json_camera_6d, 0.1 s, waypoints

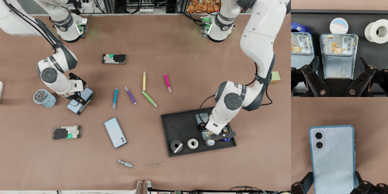R -409 21 1088, 1 33 94, 84 51 -19, 77. L 353 182 999, 2 47 88, -99 15 -6, 84. Camera 1063, -1 -34 -94
{"right": {"position": [-0.409, 0.021, 1.088], "rotation": [0.540, -0.796, 0.274, 0.842, 0.505, -0.191], "gripper": 0.077}, "left": {"position": [0.353, 0.182, 0.999], "rotation": [0.158, 0.872, -0.463, -0.987, 0.149, -0.056], "gripper": 0.084}}

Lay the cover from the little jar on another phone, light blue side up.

{"right": {"position": [-0.407, 0.023, 1.092], "rotation": [0.538, -0.796, 0.278, 0.843, 0.503, -0.191], "gripper": 0.051}, "left": {"position": [0.353, 0.184, 1.002], "rotation": [0.158, 0.870, -0.467, -0.987, 0.154, -0.046], "gripper": 0.085}}
